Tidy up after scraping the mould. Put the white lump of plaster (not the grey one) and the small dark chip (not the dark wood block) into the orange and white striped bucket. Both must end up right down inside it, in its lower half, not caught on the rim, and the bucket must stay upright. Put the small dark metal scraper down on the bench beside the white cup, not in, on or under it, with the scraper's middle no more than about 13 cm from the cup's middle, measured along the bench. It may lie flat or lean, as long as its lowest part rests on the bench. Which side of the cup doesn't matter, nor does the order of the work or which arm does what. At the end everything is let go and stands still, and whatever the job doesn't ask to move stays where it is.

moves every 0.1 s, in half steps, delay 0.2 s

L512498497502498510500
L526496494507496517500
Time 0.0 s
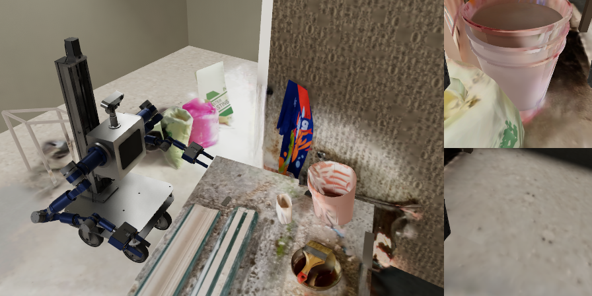C534 R402896593584542466475474407086e267873633 L482890777587537466463502407086e352877831 E500517

L538492493509494522500
L546490490510494529500
L546482490510494530500
L543478493510492530500
L542472496510492530500
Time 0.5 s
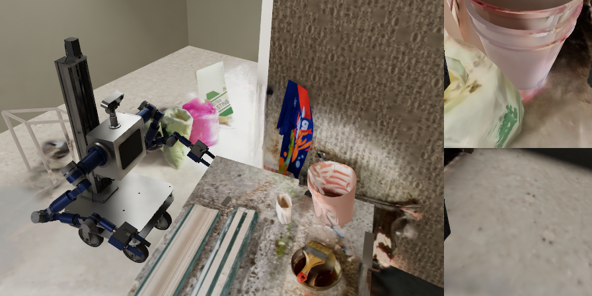C534 R403896594584542466475474407086e267873633 L489891775578557473468499405086e377885826 E500517

L538470497511492532500
L542452502510490530500
L545434505508490529500
L533408512506488526500
L521392520505488524500
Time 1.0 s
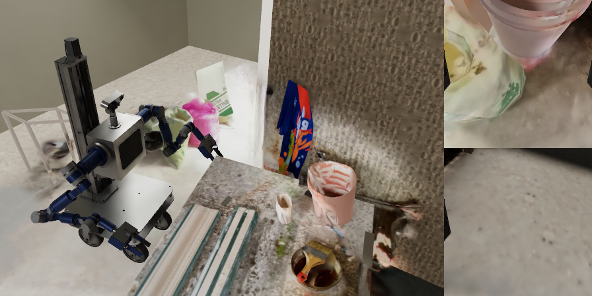C534 R403896594584542466475474407086e267873633 L499883774557581485476499403086e422879809 E500517

L512388523503488523500
L506388526503488523500
L507388527505490522500
L506390526505488522500
L504390526505488522500
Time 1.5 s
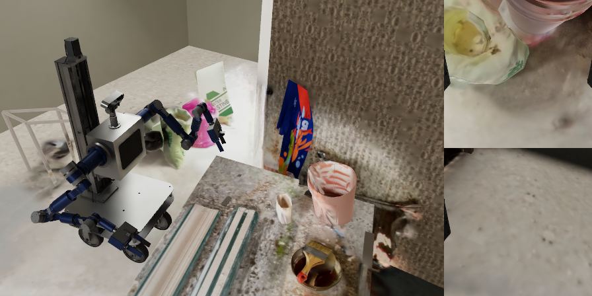C534 R403896594584542466475474407086e267873633 L503856778537593493487498401086e452850795 E500517

L502390527505488522500
L504400526504488520500
L504408524503490518500
L501448517502494510500e509436518
L500484511e505482517
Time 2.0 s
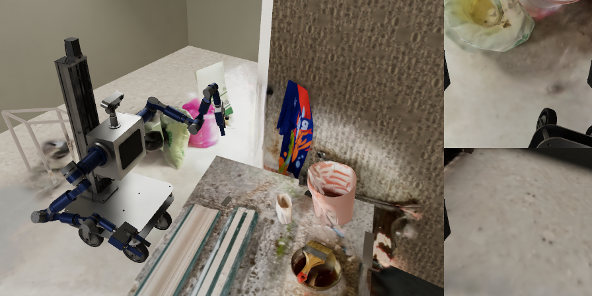C534 R403896594584542466475474407086e267873633 L504829782517599499497499400086e463819790 E500517

L501498508
L501498508
L501500508
L501500508
L500498504
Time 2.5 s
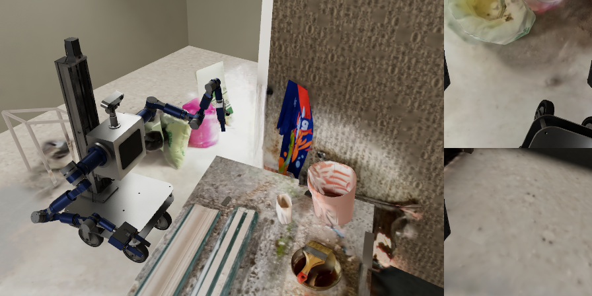C534 R402896594584542466475474407086e267873633 L504825783514599499498499400086e464811792 E500517

hold
hold
R500496500 L501488502
R500494500 L500476500
R500494500 L500472500
R500492500 L500470500
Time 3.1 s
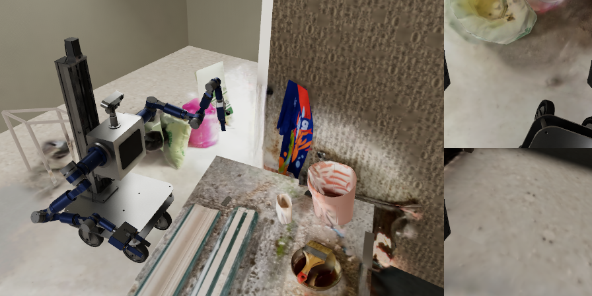C534 R402896594584542466475475407086e267872633 L504824784514599499499500400086e464810792 E500517

R500492500 L500468500
R500490500 L500468500
R500490500 L500470500e502470516
R500492500 L500474500e503476518
R500484500 L498474501
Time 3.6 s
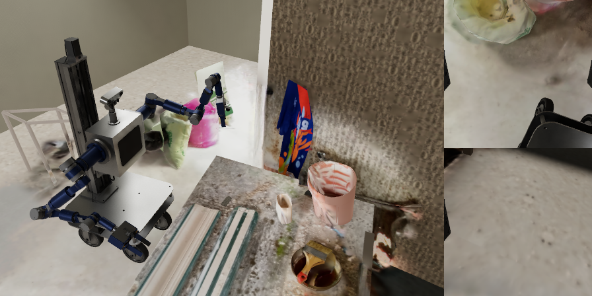C534 R403894593584541466475475407086e266866634 L504816784513599500499500400086e464803793 E500517

R500476500e503476512 L500472500
R500472500e503474512 L500470500
R500472500 L500468500
R500472500 L500470500
R500472500 L500470500e502470516
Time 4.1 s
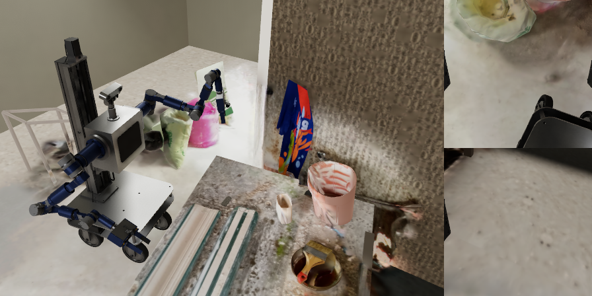C534 R403890593584542466475474407086e267860636 L503810784513599500499500400086e465796795 E500517

R500472500 L500468500e504468520
R500478500 L501474502
R500478500 L500474500
R500474500 L500472500
R500472500 L500470500
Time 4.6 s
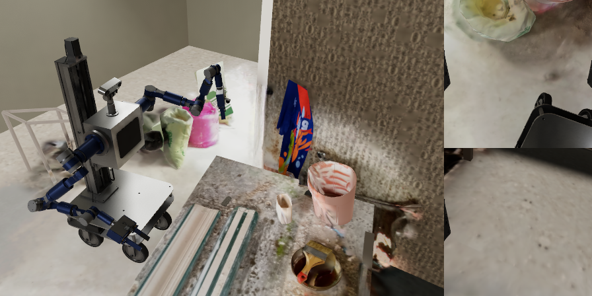C534 R403883593584541466475475407086e267853636 L504803784513599500499500400086e465788797 E500517

R500472500 L500470500
R500472500 L500468500e503468518
R500472500 L500468500e502466521
R500472500 L499470503
R500476500 L500474500
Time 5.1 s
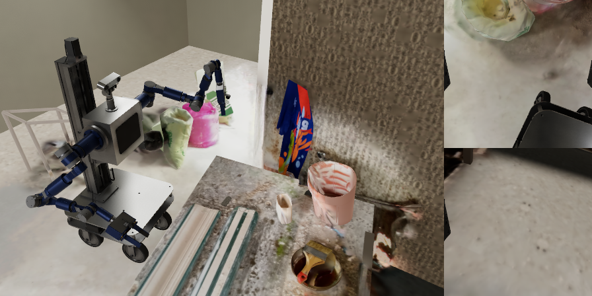C534 R403877593584541466475475407086e267845636 L503795784513599500499500400086e465781799 E500517

R500476500 L500474500
R500474500e503476512 L500472500
R500474500e503474512 L500470500e502468516
R500474500 L500468500e501466519
R500472500 L501468502
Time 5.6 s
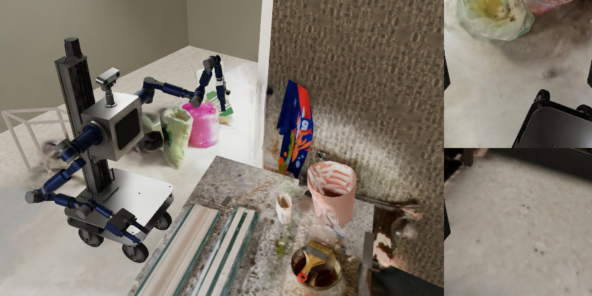C534 R403871593584542466475474407086e267839637 L503788784513599500499500400086e465774800 E500517

R500470500 L500470500
R500472500 L500470500
R500478500 L500474500
R500478500 L500474500
R500474500 L500472500e500470515
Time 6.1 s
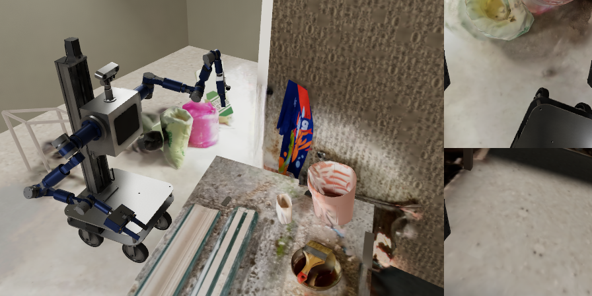C534 R403864593584542466475475407086e267831637 L504781784513599500499500400086e466766802 E500517

R500472500 L500470500e501466517
R500472500 L500468500
R500472500 L500468500
R500472500 L500470500
R500472500 L500470500
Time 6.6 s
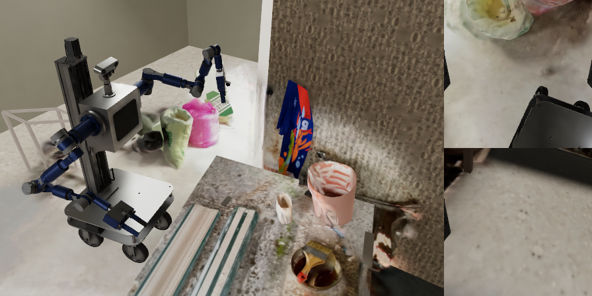C534 R402858593584542466475475407086e267824638 L504774784513599500499500400086e466758804 E500517

R500478500 L500474500
R500478500 L500474500
R500474500 L500472500
R500472500 L500470500
R500474500 L500470500
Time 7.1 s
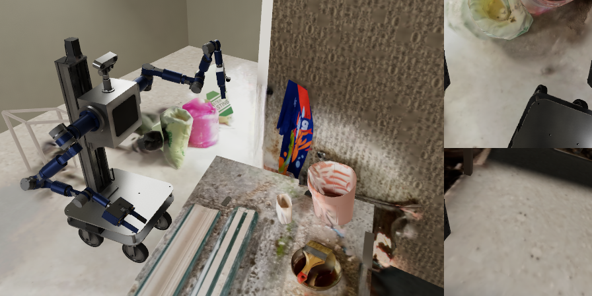C534 R402852593584542466475475407086e267817638 L504767784513599500499500400086e466751804 E500517

R500472500 L500470500e500468511
R500472500 L500470500e501468513
R500472500 L501468502
R500478500 L500474500
R500476500 L500474500
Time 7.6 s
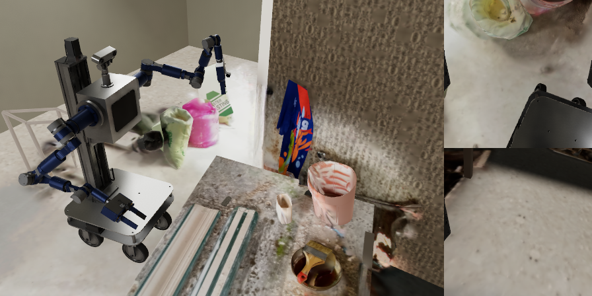C534 R402846593584542466475475407086e267810638 L504760784513599500499500400086e466744805 E500517

R500474500 L500472500
R500472500 L500470500
R499472498 L500470500
R500472500 L500470500
R500474500 L500470500
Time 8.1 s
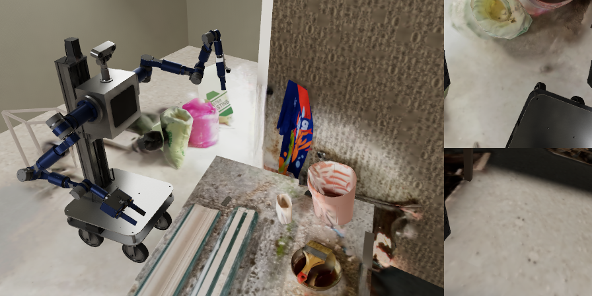C534 R402839593584542466475475407086e267803638 L504753784513599500499500400086e466737805 E500517

R500474500 L500470500
R500478500 L500474500
R500476500 L500474500
R500474500 L500472500
R500472500 L500470500
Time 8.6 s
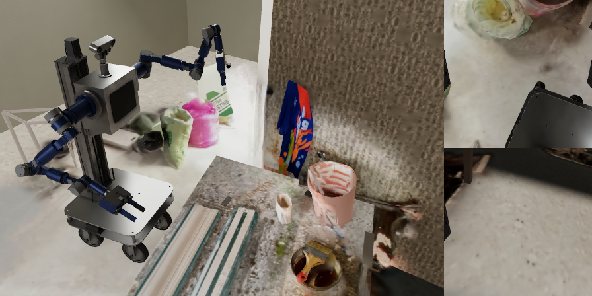C534 R402833593584542466474475407086e267795638 L504746784513599500499500400086e466730805 E500517

R500472500 L500470500
R500472500 L500468500
R500472500 L500468500
R500472500 L500470500
R500478500 L500476500
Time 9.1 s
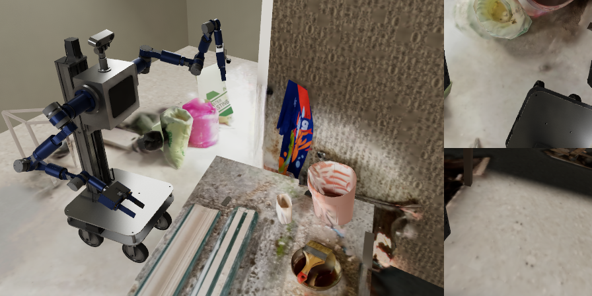C534 R402826593584542466474475407086e267788638 L504738785513599500500500400086e466723805 E500517

R500478500 L500476500
R500474500 L500472500
R500472500 L500468500
R500472500 L500468500
R500472500 L500470500
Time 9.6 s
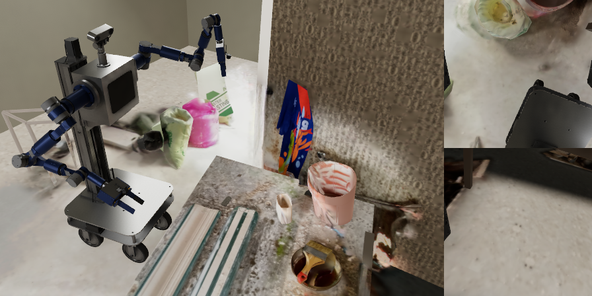C534 R402820593584542466474475407086e267782638 L504732785514599500500500400086e466716805 E500517

R500472500 L500470500
R500472500 L500470500
R500478500 L500474500
R500478500 L500474500
R500474500 L500472500e500472511
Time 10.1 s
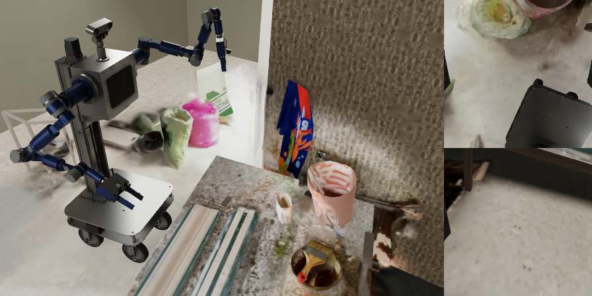C534 R402813593584542466474475407086e267774638 L504724785514599500500500400086e466708805 E500517

R500472500 L500470500e500470511
R500472500 L500470500
R500472500 L500470500
R500472500 L500470500
R500474500 L500470500
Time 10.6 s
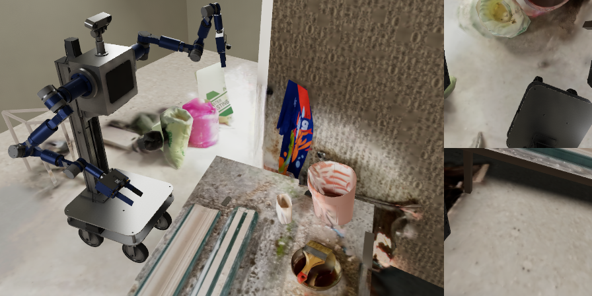C534 R402808593584542466474475407086e267768638 L504718784513599500499500400086e466702806 E500517

R500478500 L500474500
R500476500 L500474500
R499474498 L500472500
R500472500 L500470500
R500472500 L500470500
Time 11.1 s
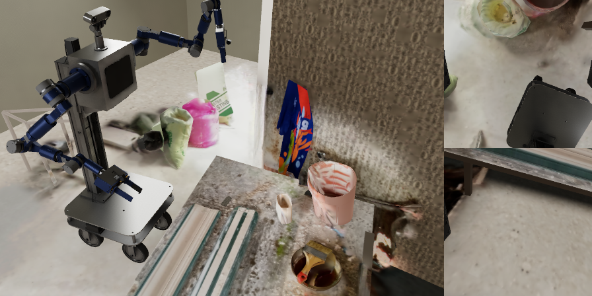C534 R402801593584542466474475407086e267760637 L504710784513599500499500400086e466694806 E500517

R500474500 L500470500
R500474500 L500470500
R500472500 L500470500
R500476500 L500474500
R500476500 L500474500
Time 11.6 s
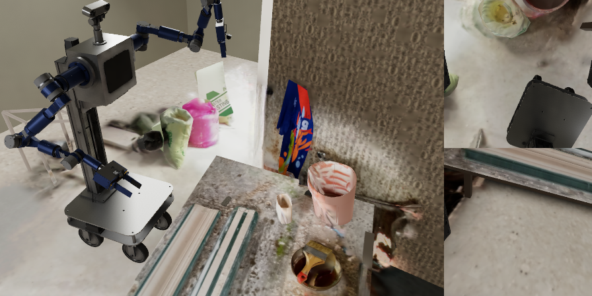C534 R402794593584542466474475407086e267753637 L504703785513599500499500400086e466687806 E500517

R500474500 L500472500
R500472500 L500470500
R500474500 L500470500
R500474500 L500468500
R500472500 L500468500
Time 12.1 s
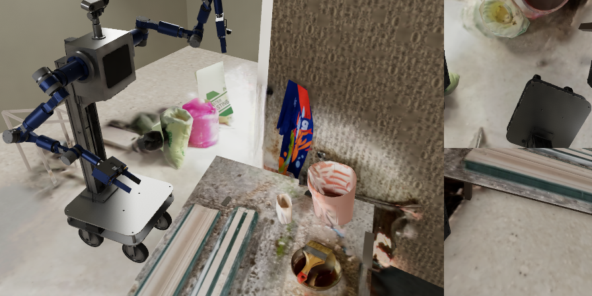C534 R402788593584542466474475407086e267746637 L504696785514599500500500400086e466680806 E500517

R500472500 L500470500
R500476500 L500476500
R500488500 L500488500
L500496500
hold
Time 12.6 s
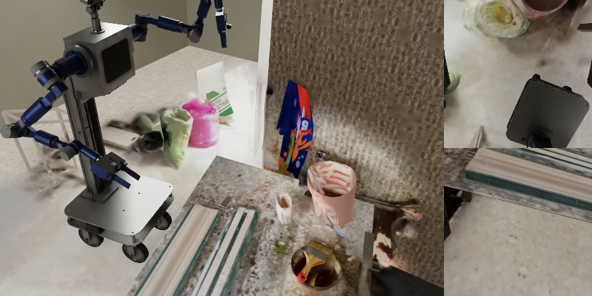C534 R402782593584542466474475407086e267740637 L504689785514599500500500400086e466674806 E500517

hold
hold
E625665
E625665
E579618
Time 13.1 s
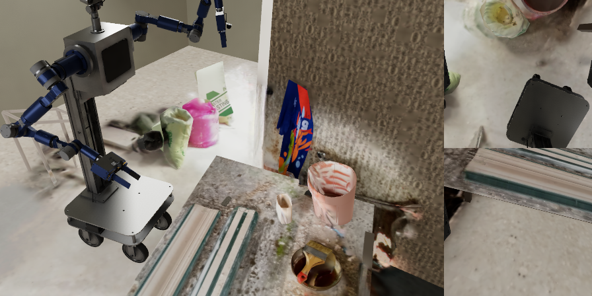C534 R402782593584542466474475407086e267739637 L504689785514599500500500400086e466673806 E502520

E520547
E501509
hold
hold
B505498497
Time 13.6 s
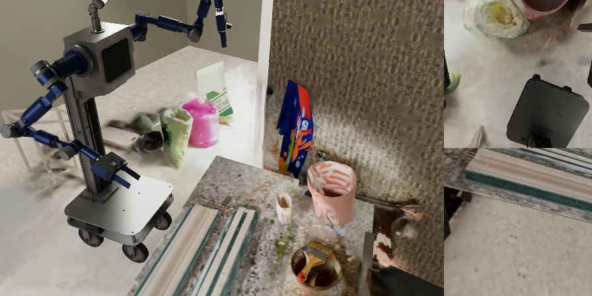C534 R402782593584542466474475407086e267739637 L504689785514599500500500400086e466673805 E525550

B509496494
B514494493
B517493492
B518493492
B518493492
B517492492
B517492491
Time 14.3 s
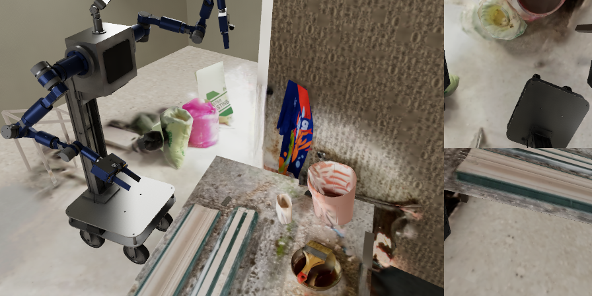C534 R403782589584542464473475407086e269739635 L508689779514599500498500400086e470673800 E525550

B517492491
B518492491
B518492492
B518493492
B518493492
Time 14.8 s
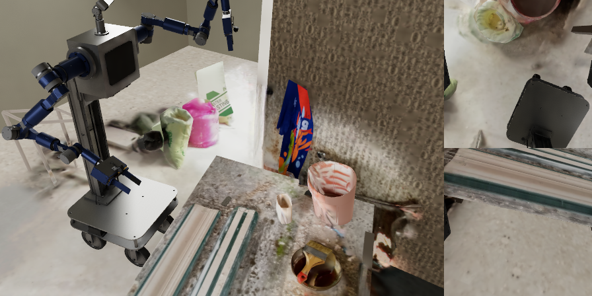C534 R405782583583542463471475408086e271739632 L514689771514599499496500400086e476673793 E525550

B517493492
B517492492
B517492491
B518492491
B518492491
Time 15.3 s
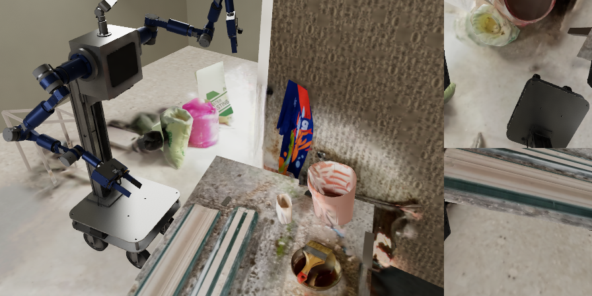C534 R406782578582542461469475408086e274739629 L519689763514599499494500400086e482673786 E525550

B518492491
B518492492
B517493492
B517493492
B517493492
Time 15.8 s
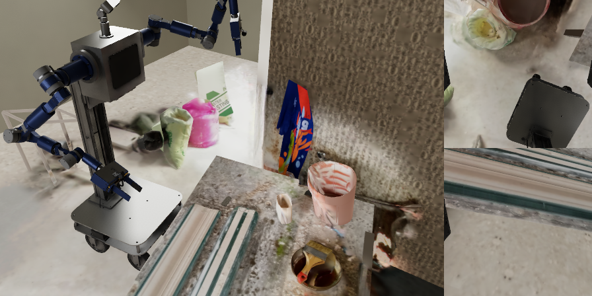C534 R407782572581542459467475409086e276739626 L524689755514599499492500400086e488673778 E525550

B518492492
B518492492
B518492491
B518492491
B518493491
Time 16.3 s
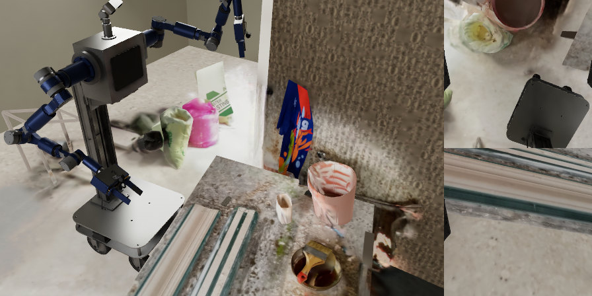C534 R409782566580542458465475410086e279739623 L529689746514599499490500401086e493673771 E525550

B518493492
B518493492
B517492492
B517492492
B517492491
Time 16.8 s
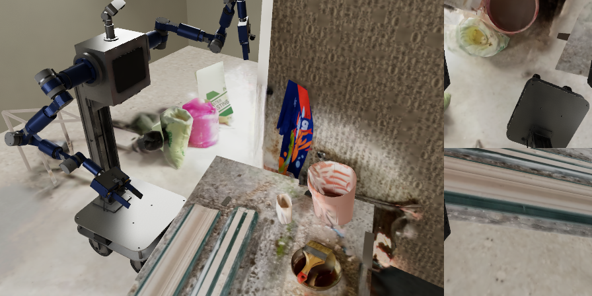C534 R410782560579542456463475410086e281739620 L534689738514599498488500401086e498673763 E525550

B518493492
B518493492
B518493491
B518492492
B518492491
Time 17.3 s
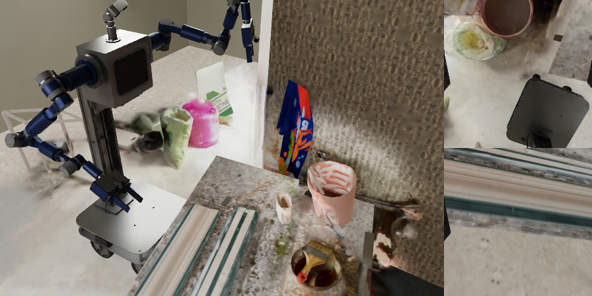C534 R410782554578542454462475411086e283739617 L538689730514599498486500401086e503673756 E525550

B518492491
B518492492
B517493492
B517493492
B517493492
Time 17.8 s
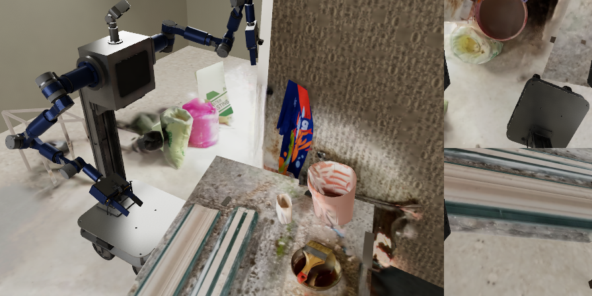C534 R411782548577542453460475412086e285739613 L543689721514599498484500401086e508673748 E525550

B518492491
B518492491
B518492491
B518492491
B518493492
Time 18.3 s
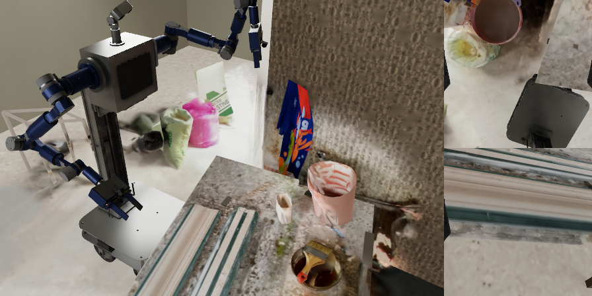C534 R412782543576542451458475413086e287739610 L547689712513599497482500402086e513673740 E525550

B518493492
B518493492
B517493492
B517492492
B517492491
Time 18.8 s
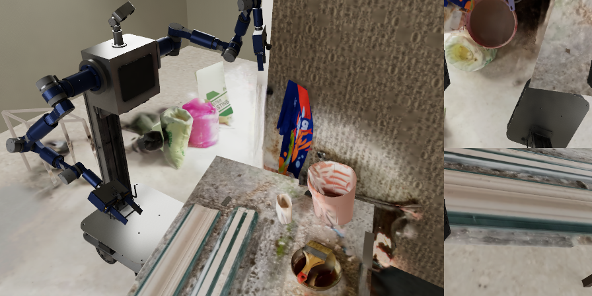C534 R412782537575542449456475414086e289739607 L551689703513599497480500402086e518673732 E525550

B518492491
B518493492
B518493492
B518493492
B518492491
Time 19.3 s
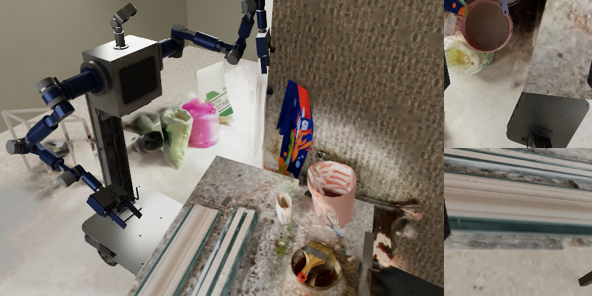C534 R413782531574542448454475415086e291739603 L555689695513599497478500403086e522673723 E525550

B518492491
B518492492
B518493492
B518493492
B518493491
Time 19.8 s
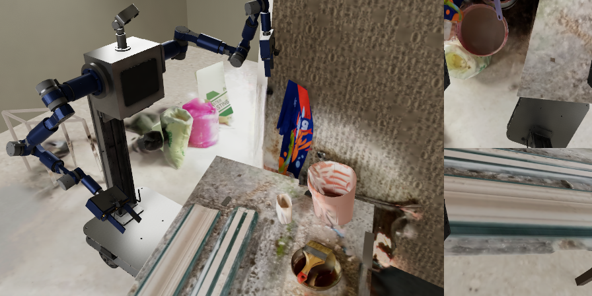C534 R413782525573542446452475416086e293739600 L558689686513599497476500403086e526673715 E525550

B518493491
B518492491
B517492492
B517492492
B517493492
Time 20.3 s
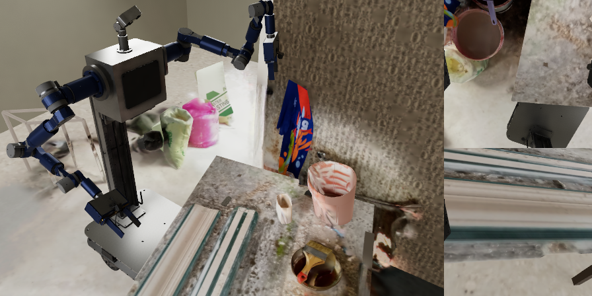C534 R413782519572542445451475417086e294739597 L562689677513599496474500404086e530673707 E525550

B518493492
B518493491
B518493491
B518492491
B518492492
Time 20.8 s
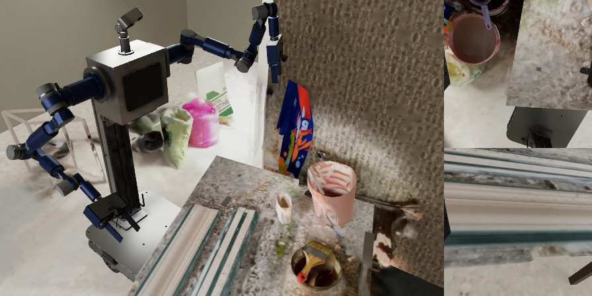C534 R413782513571542443449475418086e296739593 L565689668513599496472500404086e534673699 E525550

B518492492
B518493492
B518493492
B518493492
B518493491
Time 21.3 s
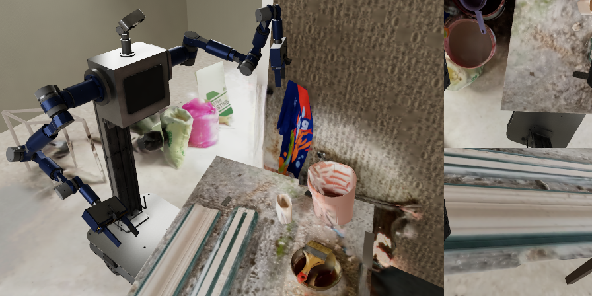C534 R413782507570542442447475419086e297739589 L568689658513599496470500405086e538673690 E525550

B518493491
B518493491
B518492492
B518492492
B518492492
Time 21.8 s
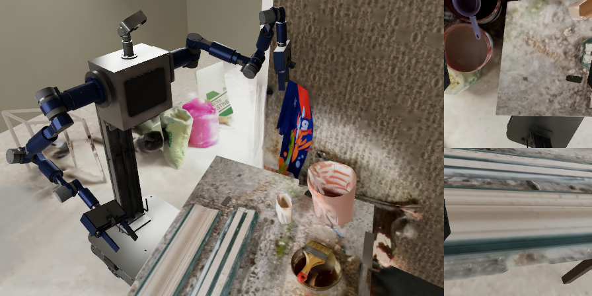C534 R413782501568542440446475420086e299739586 L571689649513599495468500405086e542673681 E525550

B518493492
B517493491
B517493491
B517493492
B518493491
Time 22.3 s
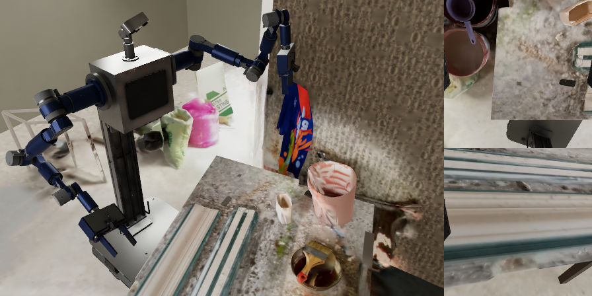C534 R412782495567542439444475421086e300739582 L574689640513599495466500406086e545673673 E525550

B518493492
B518493492
B518492492
B518492492
B518492491
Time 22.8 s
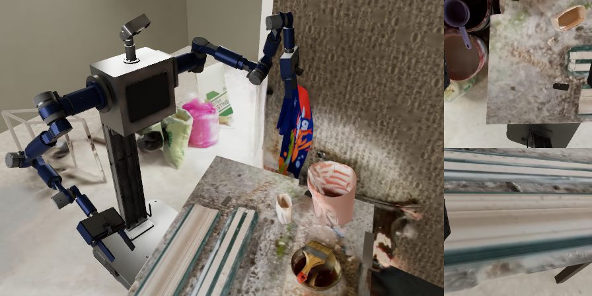C534 R412782489566542438442475422086e302739579 L576689631513599495464500407086e548673664 E525550

B518493491
B518493492
B518493492
B518493492
B518493492
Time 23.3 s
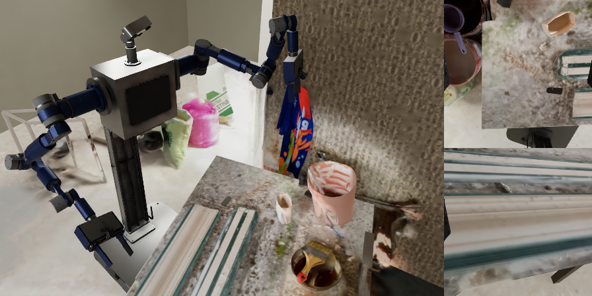C534 R411782483565542436441475423086e303739575 L578689621513599495462500408086e551673655 E525550

B518493491
B518493491
B518493491
B518493491
B518493492
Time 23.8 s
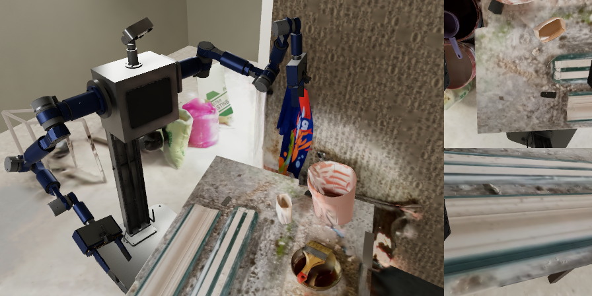C534 R410782477563542435439475425086e304739571 L580689612513599494460500408086e554673646 E525550

B518492492
B518492492
B518492492
B517493492
B517493491
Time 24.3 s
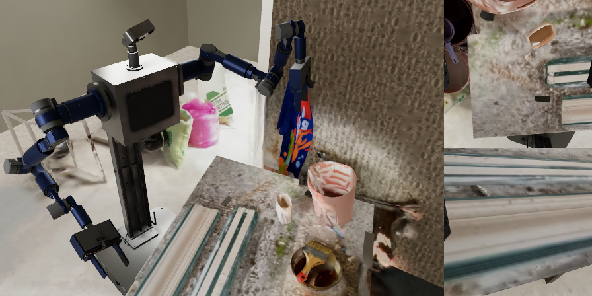C534 R409782471562542434438475426086e305739568 L582689602512599494458500409086e556673637 E525550

B517493491
B518493491
B518493491
B514495494
B509497497
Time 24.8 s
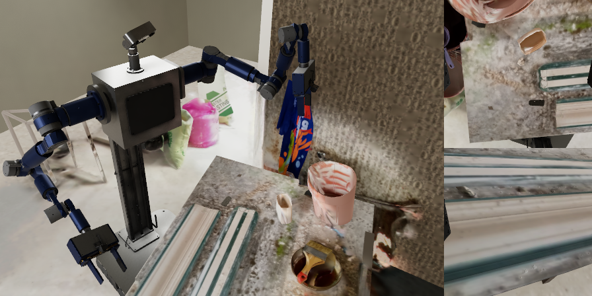C534 R408782465560542432436475427086e306739564 L584689593512599494456500410086e558673629 E525550

hold
hold
hold
hold
L495526504497502499466
L490554507497504497466
